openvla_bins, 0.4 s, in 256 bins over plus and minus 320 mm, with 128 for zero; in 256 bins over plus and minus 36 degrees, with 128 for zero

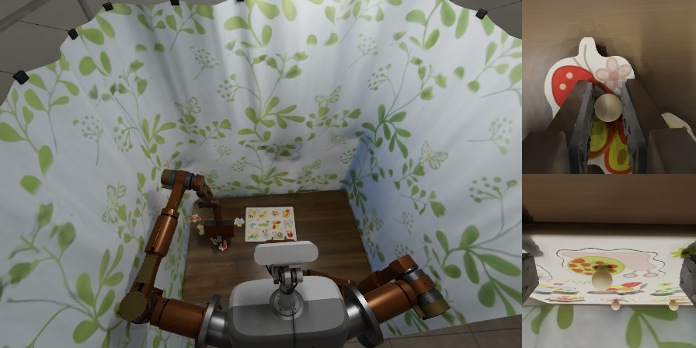R 102 368 1330, -1 -12 99, -100 4 0, 66. L -223 389 1307, -1 88 48, -100 1 -4, 11. Camera 1298, -2 -62 -78

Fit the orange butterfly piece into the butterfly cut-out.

128 128 128 128 128 128 196 128 113 110 128 128 128 0
